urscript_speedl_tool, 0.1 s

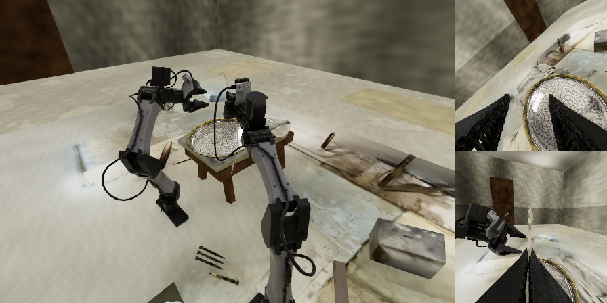R 1 286 775, -43 -22 87, 90 0 44, 2. L -95 341 890, 90 22 37, 19 57 -80, 62. Camera 847, 0 56 83, 100 0 0

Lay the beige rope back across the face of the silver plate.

speedl(in_tool([0.000, 0.000, 0.000, 0.00, 0.00, 0.00]), a=5) # right
rq_move(255) # right
speedl(in_tool([0.196, -0.024, -0.036, 0.23, 0.26, 0.35]), a=5) # left
rq_move(86) # left
